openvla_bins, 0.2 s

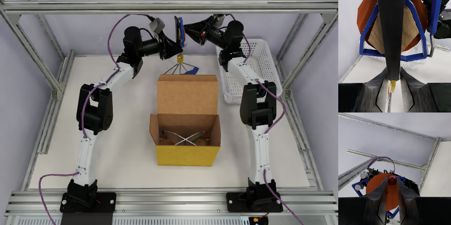R 68 -334 935, -83 -55 14, -4 30 95, 14. L 41 -264 960, 96 -28 9, 27 73 -63, 18. Camera 954, -1 -51 -86

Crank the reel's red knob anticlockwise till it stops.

128 120 113 128 128 127 0 128 132 135 130 129 129 0
